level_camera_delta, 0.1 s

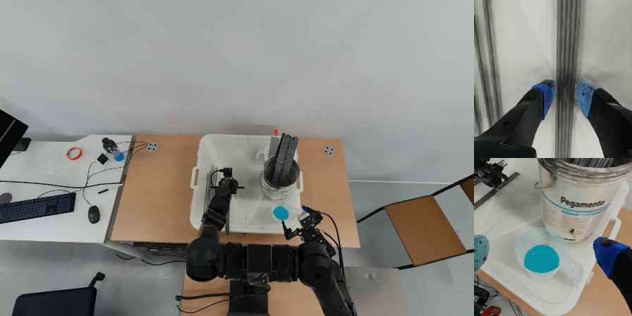R 218 1047 294, -42 40 81, 87 -7 48, 93. L -60 1229 473, -1 96 29, 100 2 -2, 20. Camera 1240, -1 88 47, 100 1 0

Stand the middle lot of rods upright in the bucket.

L504502498499500499492
